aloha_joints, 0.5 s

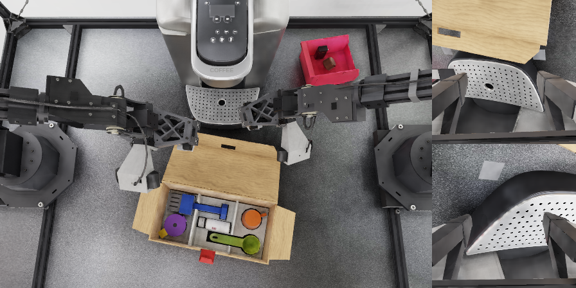R joints -15 8 37 -23 20 -104, 128 -75 49, 23 38 -89, -36 89 29, 62. L joints 4 -7 33 6 43 98, 39 92 138, 10 -35 -93, 15 93 -33, 61. Camera -165 1 815, 27 2 -96, 1 -100 -2
[0.067, -0.115, 0.584, 0.098, 0.749, 1.708, 0.85, -0.260, 0.132, 0.652, -0.397, 0.356, -1.820, 0.86]

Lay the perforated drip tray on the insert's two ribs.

[0.259, -0.057, 0.707, 0.132, 0.484, 1.993, 0.86, -0.264, 0.178, 0.645, -0.474, 0.310, -1.754, 0.87]
